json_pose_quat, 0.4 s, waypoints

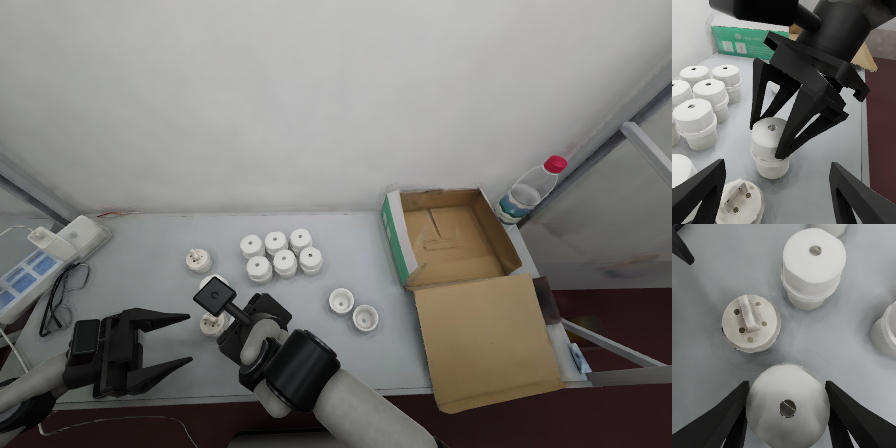R 416 55 67, 35 54 -77, 82 -57 -3, 47. L 382 131 114, 29 -93 -22, -96 -30 1, 64. Camera 299 -96 579, 53 -5 -84, -4 -100 3
{"right": {"position": [0.416, 0.055, 0.067], "rotation": [0.169, -0.834, -0.434, -0.296], "gripper": 0.047}, "left": {"position": [0.382, 0.131, 0.114], "rotation": [0.372, 0.631, -0.462, 0.500], "gripper": 0.064}}

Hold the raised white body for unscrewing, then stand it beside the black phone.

{"right": {"position": [0.415, 0.046, 0.110], "rotation": [0.174, -0.836, -0.425, -0.300], "gripper": 0.001}, "left": {"position": [0.391, 0.106, 0.115], "rotation": [0.389, 0.614, -0.481, 0.489], "gripper": 0.066}}
